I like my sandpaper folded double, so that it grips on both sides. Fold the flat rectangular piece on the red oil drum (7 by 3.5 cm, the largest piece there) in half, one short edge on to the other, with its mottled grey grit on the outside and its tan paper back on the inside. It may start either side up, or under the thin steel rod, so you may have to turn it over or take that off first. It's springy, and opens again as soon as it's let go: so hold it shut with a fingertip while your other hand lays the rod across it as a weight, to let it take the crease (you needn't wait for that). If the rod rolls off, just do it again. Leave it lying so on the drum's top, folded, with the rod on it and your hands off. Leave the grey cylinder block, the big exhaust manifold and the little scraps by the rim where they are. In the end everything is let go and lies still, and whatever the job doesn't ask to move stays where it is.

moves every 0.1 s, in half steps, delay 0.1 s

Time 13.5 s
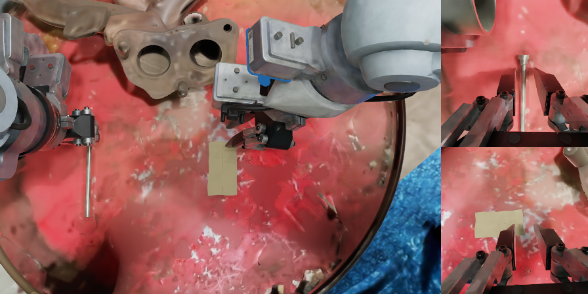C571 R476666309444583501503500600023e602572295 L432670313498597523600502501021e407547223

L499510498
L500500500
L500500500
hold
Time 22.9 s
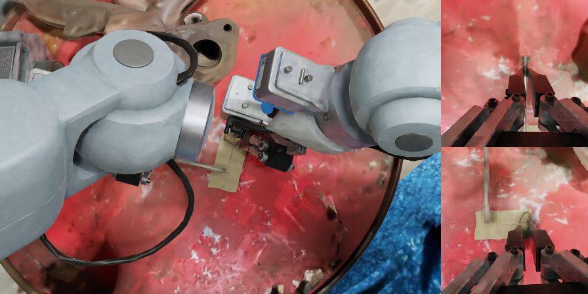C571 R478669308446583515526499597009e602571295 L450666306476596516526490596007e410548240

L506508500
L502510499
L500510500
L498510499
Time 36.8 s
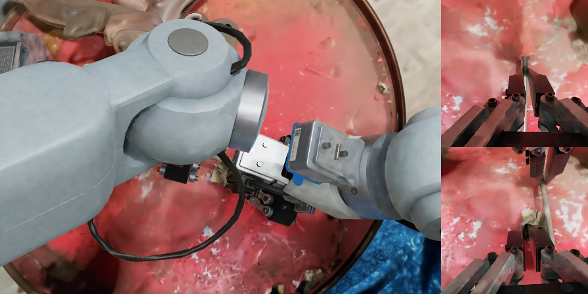C571 R475669295433572518527500596009e611585289 L464667305482597514526491596007e412552247

L513510483
L512510481
L510510482
L509508484
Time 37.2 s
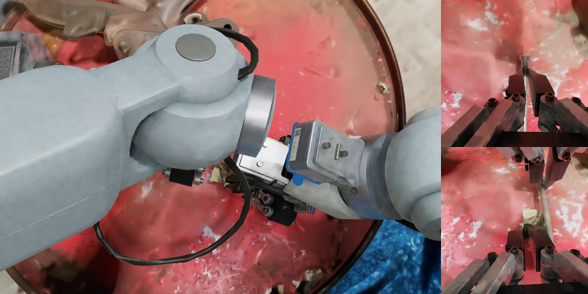C571 R475669295433572518527500596009e611585289 L465668305482597514526491596007e412553247

L507508483
L507508483
L507508485
L505508485
L505508485
L505508485
L505508485
L504500493
L502492501
L500482506
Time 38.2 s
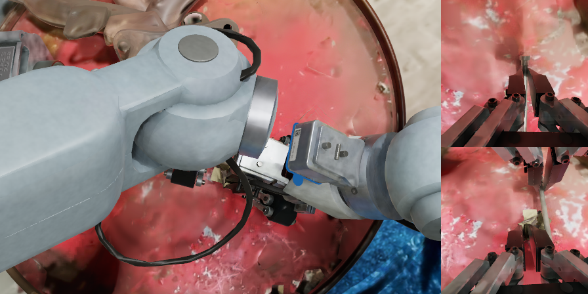C571 R475669295433572518527500596009e611585289 L465667304482597513526492596007e413553247

L503476511
L504484507
L505492504
L504498499
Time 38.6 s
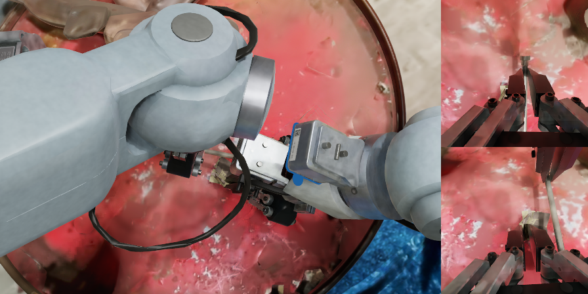C571 R475669295433572518527500596009e611585289 L465665306482598513526492596007e412552247

hold
hold
L504498499
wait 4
L501504498502504501494
L501506496504508501494
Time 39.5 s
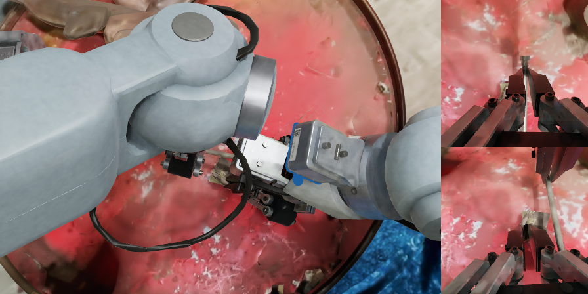C571 R475669295433572518527500596009e611585289 L466664306482598513527492596007e412552247

L498508493502508501494
L498510491
L498510493
L498512491
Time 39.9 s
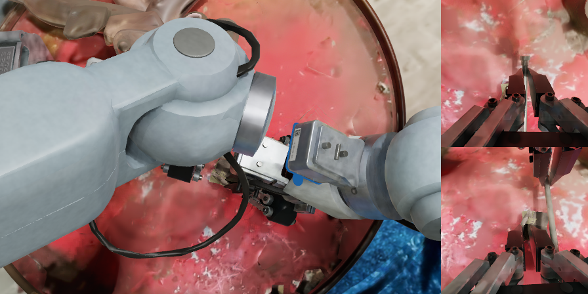C571 R475669295433572518527500596009e611585289 L466665305483597515530491595007e412552246

L498510493e502490509
L498510491e503490509
L498508493
L500500500
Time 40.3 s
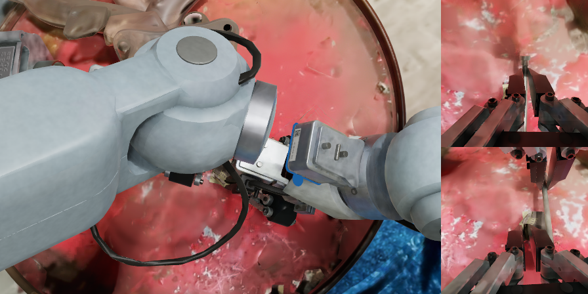C571 R475669295433572518527500596009e611585289 L466667305483597516530490595007e412551247

L500500500
hold
hold
hold
